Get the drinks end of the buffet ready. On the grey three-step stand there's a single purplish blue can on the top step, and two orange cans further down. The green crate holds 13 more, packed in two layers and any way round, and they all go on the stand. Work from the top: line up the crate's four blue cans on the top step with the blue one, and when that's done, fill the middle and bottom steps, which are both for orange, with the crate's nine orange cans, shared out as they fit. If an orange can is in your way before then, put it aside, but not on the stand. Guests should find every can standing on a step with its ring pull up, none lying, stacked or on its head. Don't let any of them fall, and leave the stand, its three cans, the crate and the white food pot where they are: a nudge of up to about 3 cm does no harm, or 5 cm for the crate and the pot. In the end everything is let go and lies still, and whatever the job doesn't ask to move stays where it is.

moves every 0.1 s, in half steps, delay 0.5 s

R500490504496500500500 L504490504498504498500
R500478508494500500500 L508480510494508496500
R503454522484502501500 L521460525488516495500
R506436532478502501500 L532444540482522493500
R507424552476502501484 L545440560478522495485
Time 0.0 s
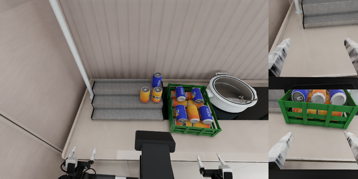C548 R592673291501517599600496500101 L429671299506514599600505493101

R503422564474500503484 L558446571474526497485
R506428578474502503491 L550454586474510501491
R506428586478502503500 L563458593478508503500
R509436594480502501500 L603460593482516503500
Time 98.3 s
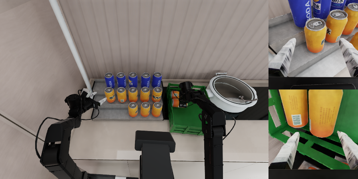C548 R580683385506586550492550414076 L442649373553523582584500446082

hold
hold
R498516510500498500500 L522494497498506492500
R499532520 L544490492493514486500
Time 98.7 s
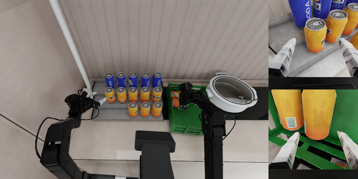C548 R581685383506588547491547412076 L442649373553523582584500446082

R499554528 L593480479487532475508
R502564534498496500500 L631470472480544467508
R503550528 L654462464474550463505
R505534520 L660462460470554461500
R502514510500500500460 L656464462468552466500
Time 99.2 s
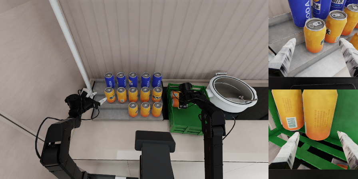C548 R581687385506588547491548413076 L443649372555522581583497445082

R500500506502500500460 L649470469469550471500
R500498502502500500460 L615482480479536483500
R502498500502500500460 L582496492488524491500
R504470502502500500460 L542506498490512496500
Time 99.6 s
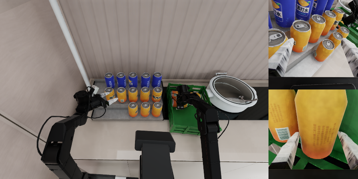C548 R581697389506589546493546412076 L463644368575518563566473430089

R506442502504500500490 L518508501496504498500
R510406502510496500490 L506504500
R512374505518492499490 L504502500
R510354492524472491490
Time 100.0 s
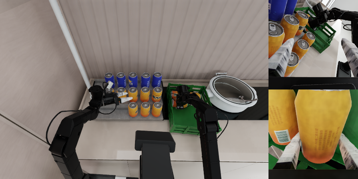C548 R581699390506588547493547412066 L490636361594509533533448421090

R503352478529456483490
R486360461531442476490
R474368453533434472490
R454386450534428468490
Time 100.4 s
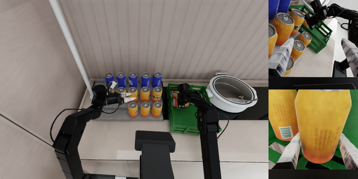C548 R582692389505589545495545411066 L494637361595509530530445422090

R436396451536422466490
R416414456536418466490
R406424461538418466490
R388436469538420468490
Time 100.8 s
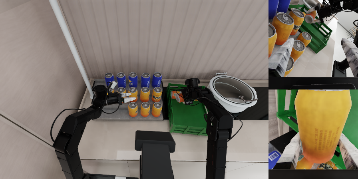C548 R582668384499581558532555423066 L494637361595509530530445422090

R377444474537422472490
R367452480535424476490
R363458483535426480490
R357468481533430484490
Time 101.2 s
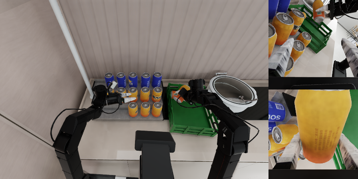C548 R569653375482571568579552467066 L494637361595509530530445422090

R355476477531432488490
R363482475528440493490
R376486472524446495490
R411486476520462497490
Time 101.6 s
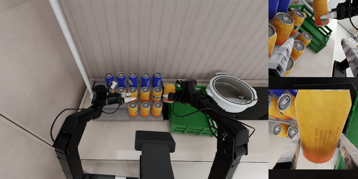C548 R548648370462565566592536518066 L494637361595509530530445422090

R439484485514476501490
R472476493510488504490
R488472499508496504490
R496472500508498504490
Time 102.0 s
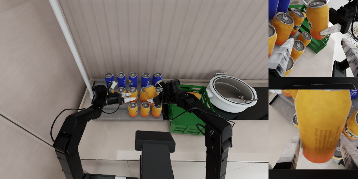C548 R518648365439560551572517567066 L494637361595509530530445422090

R496472500508498506490
R498474500506500506490
R498474500506500506490
R498476500506498504490
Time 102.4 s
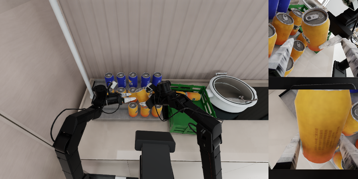C548 R508649362433560544562513577066 L494637361595509530530445422090

R498482500
R498492500
hold
hold
